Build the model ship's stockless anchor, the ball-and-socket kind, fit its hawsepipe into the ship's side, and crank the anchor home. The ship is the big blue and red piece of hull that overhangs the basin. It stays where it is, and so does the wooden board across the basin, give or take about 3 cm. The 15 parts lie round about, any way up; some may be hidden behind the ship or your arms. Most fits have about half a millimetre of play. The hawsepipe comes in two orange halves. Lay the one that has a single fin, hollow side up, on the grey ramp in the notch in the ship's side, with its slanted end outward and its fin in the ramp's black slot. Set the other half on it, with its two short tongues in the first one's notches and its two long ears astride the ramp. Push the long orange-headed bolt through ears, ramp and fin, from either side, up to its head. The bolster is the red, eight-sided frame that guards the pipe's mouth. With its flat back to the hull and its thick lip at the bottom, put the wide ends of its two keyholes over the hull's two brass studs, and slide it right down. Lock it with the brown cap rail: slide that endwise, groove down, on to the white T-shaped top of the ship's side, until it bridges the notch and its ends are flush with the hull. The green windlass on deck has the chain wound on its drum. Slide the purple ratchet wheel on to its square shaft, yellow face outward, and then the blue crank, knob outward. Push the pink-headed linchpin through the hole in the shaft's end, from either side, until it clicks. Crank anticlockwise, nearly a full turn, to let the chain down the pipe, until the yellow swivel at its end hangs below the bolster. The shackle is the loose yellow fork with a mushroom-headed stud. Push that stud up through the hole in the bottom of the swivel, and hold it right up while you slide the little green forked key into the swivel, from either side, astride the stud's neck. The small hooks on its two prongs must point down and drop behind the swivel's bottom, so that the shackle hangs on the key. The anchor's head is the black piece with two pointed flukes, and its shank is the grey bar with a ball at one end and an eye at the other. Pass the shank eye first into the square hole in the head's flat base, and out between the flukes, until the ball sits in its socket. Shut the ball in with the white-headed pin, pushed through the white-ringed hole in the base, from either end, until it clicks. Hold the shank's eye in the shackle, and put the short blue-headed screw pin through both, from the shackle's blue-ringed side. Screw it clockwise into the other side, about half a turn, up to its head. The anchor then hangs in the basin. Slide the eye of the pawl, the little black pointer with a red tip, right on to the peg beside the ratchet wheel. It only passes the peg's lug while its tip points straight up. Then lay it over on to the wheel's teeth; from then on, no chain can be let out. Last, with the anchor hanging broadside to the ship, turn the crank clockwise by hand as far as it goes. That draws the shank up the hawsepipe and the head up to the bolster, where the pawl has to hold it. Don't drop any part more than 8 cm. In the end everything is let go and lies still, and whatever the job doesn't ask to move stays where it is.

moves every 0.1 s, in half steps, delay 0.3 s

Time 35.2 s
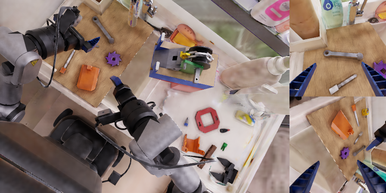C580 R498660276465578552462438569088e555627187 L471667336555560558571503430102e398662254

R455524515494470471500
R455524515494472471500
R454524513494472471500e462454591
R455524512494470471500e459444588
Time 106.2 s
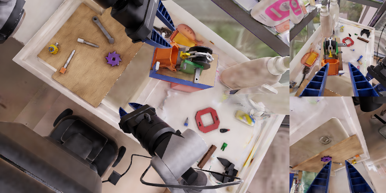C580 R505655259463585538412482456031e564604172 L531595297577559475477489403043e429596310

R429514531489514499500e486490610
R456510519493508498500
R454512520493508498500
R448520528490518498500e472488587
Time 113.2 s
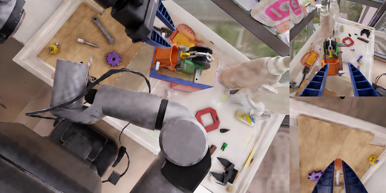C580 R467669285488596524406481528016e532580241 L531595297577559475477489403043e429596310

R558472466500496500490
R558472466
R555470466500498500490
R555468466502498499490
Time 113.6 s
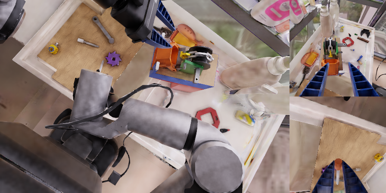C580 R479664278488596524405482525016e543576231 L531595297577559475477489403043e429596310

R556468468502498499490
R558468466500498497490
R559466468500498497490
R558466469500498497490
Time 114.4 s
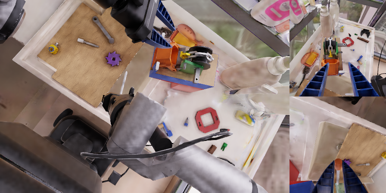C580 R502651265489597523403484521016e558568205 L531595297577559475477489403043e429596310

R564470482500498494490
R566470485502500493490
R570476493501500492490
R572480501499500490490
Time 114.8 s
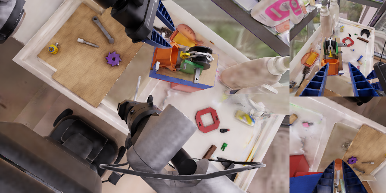C580 R515645260492597523402488518016e561565191 L531595297577559475477489403043e429596310

R568484505499500493490
R542492503
R535498507499502496490
R532502510499500493490
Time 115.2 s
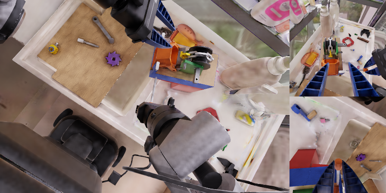C580 R529640259498597523402494517016e561565183 L531595297577559475477489403043e429596310

R530502511499500493490
R525502508
R522502507497500497490e495490504
R518502506e495488504
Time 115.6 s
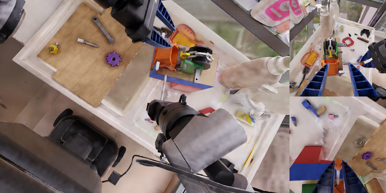C580 R536640260502597523401498517016e561565182 L531595297577559475477489403043e429596310

R514500507
R512500505500500497490
R512500505
R512500505
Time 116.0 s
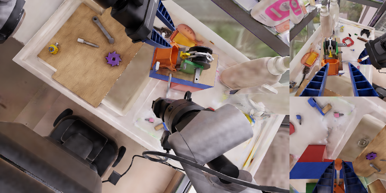C580 R540640262504597522401500517016e561564183 L531595297577559475477489403043e429596310

R508500503
hold
hold
hold
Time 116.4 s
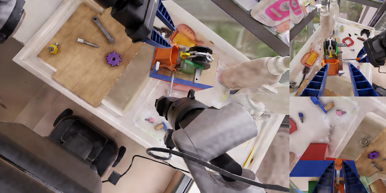C580 R542640263505597523401502517016e561564183 L531595297577559475477489403043e429596310

hold
R501502502499500498490
R502502506
R501500504
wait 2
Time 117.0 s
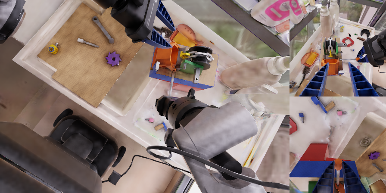C580 R543640263506597522401502517016e561564184 L531595297577559475477489403043e429596310

hold
R501500507
R502500514
R502500512
R503498510
R503498513
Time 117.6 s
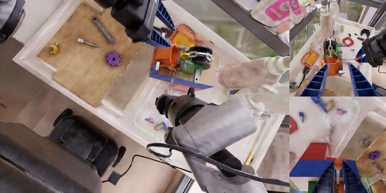C580 R543640264506597522401502517016e561564185 L531595297577559475477489403043e429596310

R501500510
R501500510
R503500513e493488514
R503500510e493486514
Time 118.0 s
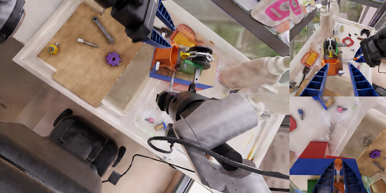C580 R544640266506597522401502517016e560564187 L531595297577559475477489403043e429596310

R501498504
hold
hold
hold
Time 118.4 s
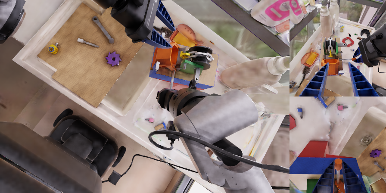C580 R544640268506597522401502517016e560562189 L531595297577559475477489403043e429596310

R502500514
R504500526497500500490
R505500530
R505500530
R505500530
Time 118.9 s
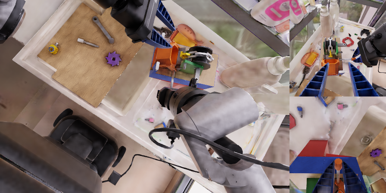C580 R544640269506597522401502517016e560562190 L531595297577559475477489403043e429596310

R505500530
R506502529
R506502529
R505502527
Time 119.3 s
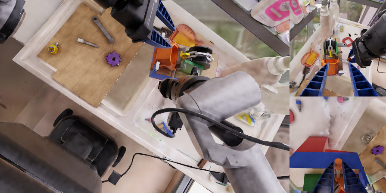C580 R545640276506598520401503517016e558563197 L531595297577559475477489403043e429596310

R504502526
R503502519
R502502514
R502502512
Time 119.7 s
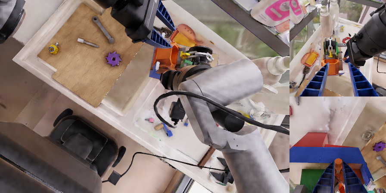C580 R546640281506598521401503517016e558563201 L531595297577559475477489403043e429596310

R503502513
R503502513e493492511
R501502507e494492505
R501500504
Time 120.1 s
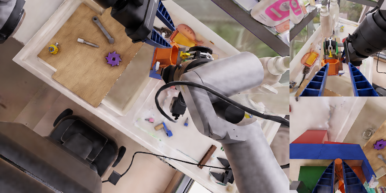C580 R547640284506598521401503517016e557564204 L531595297577559475477489403043e429596310

R501500504
R501500507
R501500507
R501500504
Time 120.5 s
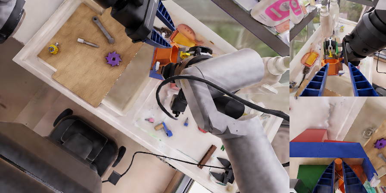C580 R547640286506598520401503517016e556563206 L531595297577559475477489403043e429596310

hold
hold
hold
hold
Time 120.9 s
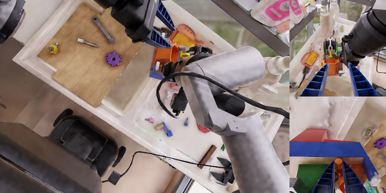C580 R548640287506598520401503517016e555563207 L531595297577559475477489403043e429596310

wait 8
R501500504502500499514
R501500504502500499510
R500500503502500499507
hold
hold
hold
hold
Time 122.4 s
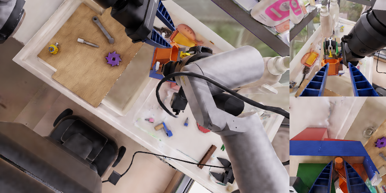C580 R548640287507598521401503517025e555563207 L531595297577559475477489403043e429596310

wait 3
R495488473500502500513
R489476447500506500513
R487474445500506500508
R491506452501514502500
R497536450501522502500
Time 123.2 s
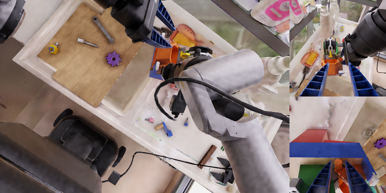C580 R547639284507598521402503519033e556562204 L531595297577559475477489403043e429596310

R500548450500520500500
R524542461500522500500
R548536470500524503500
R553532476500524503500
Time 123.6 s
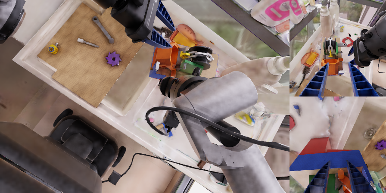C580 R546641274509597521405502531037e558561195 L531595297577559475477489403043e429596310

R557530478502524499500
R560532478500522497500
R562534474500522497500
R560538472500524494500
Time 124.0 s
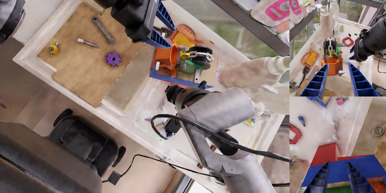C580 R555648269512597520411502546037e560563190 L531595297577559475477489403043e429596310

R558542469500526494500
R552544469500524494500
R551544467500524494500
R549548468499524496500
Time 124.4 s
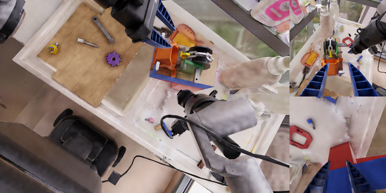C580 R567654264519596519420504560037e561566187 L531595297577559475477489403043e429596310

R548548470499524496500e510532497
R550548473499524496500e510536499
R549550477499524498500
R551550480500524500500
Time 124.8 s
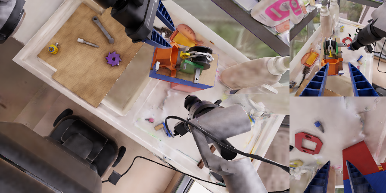C580 R578663258526595516432506573037e562569185 L531595297577559475477489403043e429596310

R554548483498524501500
R556548486498526501500
R553544491500524503500
R533530493500514503500
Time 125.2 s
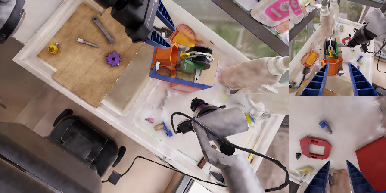C580 R588672255530595512445507584037e564575186 L531595297577559475477489403043e429596310

R530524495498512501500
R527522498498512504500e503528513
R527522498498512504500e502528512
R521518497500510503500
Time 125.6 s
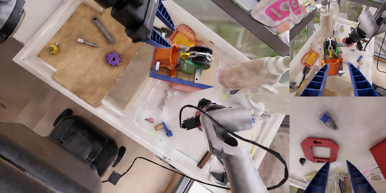C580 R597679253530595507457506590037e564579190 L531595297577559475477489403043e429596310

R517514499500508503500
R514512501500506503500
R513510502500506500500
R511510501
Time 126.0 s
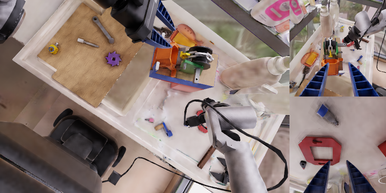C580 R602683253528596505464506593037e565583193 L531595297577559475477489403043e429596310

R512510498500504503500
R512510498500506503500
R508506501
hold
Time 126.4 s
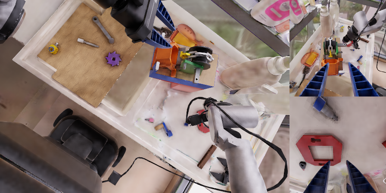C580 R605684253528596504467506594037e564585194 L531595297577559475477489403043e429596310

hold
hold
hold
R497512500
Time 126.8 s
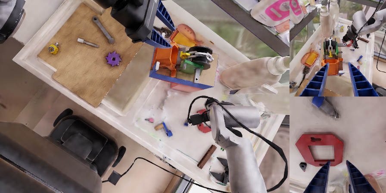C580 R606685253527596503469506595037e564586195 L531595297577559475477489403043e429596310

R494520500
R495524497
R496518495
R499516496
R500516497
R502516496
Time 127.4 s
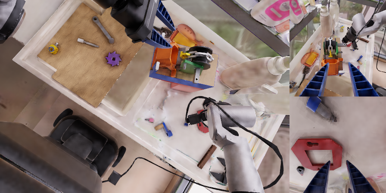C580 R605689253527596503469505595037e564587196 L531595297577559475477489403043e429596310

R502516496
R500510497
R500506497498500501463
R502502499500500500463
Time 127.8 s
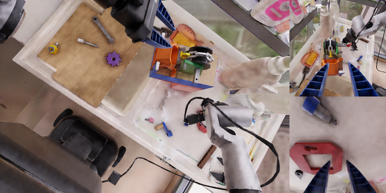C580 R605691253527596503469505595037e564589196 L531595297577559475477489403043e429596310

R502500499500502500476
R499500498500500500479
R499500498500500500479
R499500498500500500479
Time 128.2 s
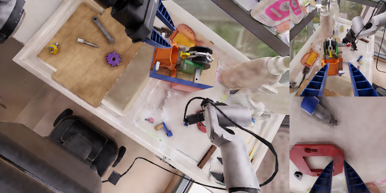C580 R605692253527596503469505595022e564589197 L531595297577559475477489403043e429596310

hold
hold
hold
hold
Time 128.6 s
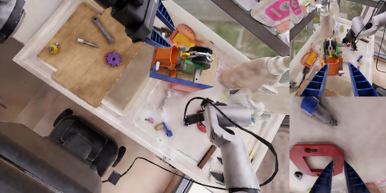C580 R605692252527596503469505595022e564589196 L531595297577559475477489403043e429597310

R494472502502500506490 L494514474490506501500
R488442508506500513490 L484528448480514498500
R495436512509500511490 L486530449479514497500
R490458516512500514490 L487532451480512496500
R479474515511498519490 L489536444479514494500
R483478514513500521490 L489542441479514494500
R483478511513500521490 L490546445479512491500
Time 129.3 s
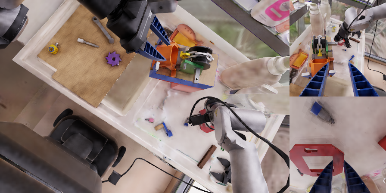C580 R603684254519598508469499595022e565585193 L529599289575554463470478407043e427603309

R482478510514500522490 L489550447478512490500
R482476510514500522490 L488554449478510490500
R482476507515500521490 L486556456480510488500
R479474510517500523490 L483562462478512487500
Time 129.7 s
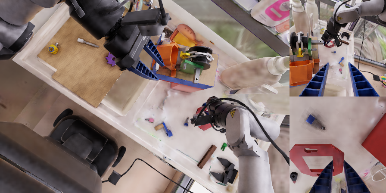C580 R598680257505599515468487594022e565585190 L527606279574545450461469413043e425615308

R481478506513500521490 L484556472478510487500
R481478503514500520490 L480556483481506487500
R477476501515500521490 L475560490480502486500
R477476498514500520490 L474564491478502487500
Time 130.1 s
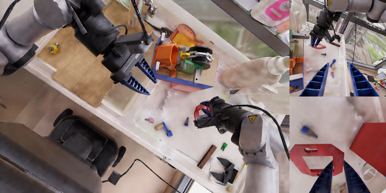C580 R592674259486595527471470591022e565586187 L523619269572529437449461423043e419632300

R470476499514498520490 L475568490481498493500
R463476497515498521490 L478568487483496496500
R462476496515498521490 L480568483483494496500
R478488495508498512490 L488542489489496499500
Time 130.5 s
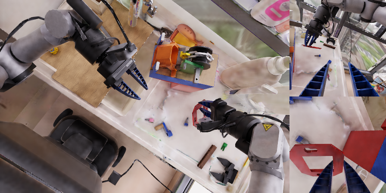C580 R587669260472589537476456586022e566587184 L519631266573514433443457430043e412645290

R469490503508500512490 L493542485491494502500
R451484513513498518490 L493552480491490502500
R442482515514498522490 L489570472487488503500
R467490507509498513490 L494542481491492502500
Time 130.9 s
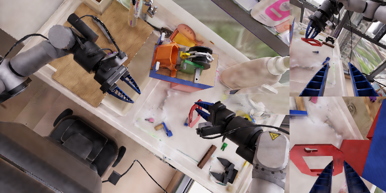C580 R580666260461581544481446582022e566588180 L515642264576507435445452432043e406653280

R461488510509498513490 L498514491
R442480515514500520490
R438480516517500520490
R438482511516502518490
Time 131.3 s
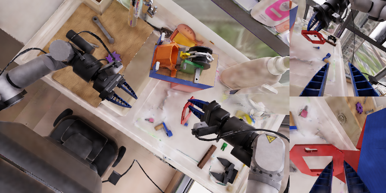C580 R571663263451572550487438577022e566589177 L514652260579504439450447431043e401657273

R434478512517502520490
R433478510517500520490
R433478507516502518490
R431476506517504517490
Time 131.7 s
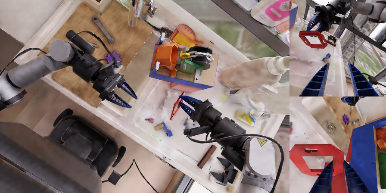C580 R558658266443558558497428569022e565590173 L514652260579504439450447431043e401657273

R433478505517504517490
R454488502510502512490 Le497496508
R462488501508502509490 Le497496508
R466484503509504508490
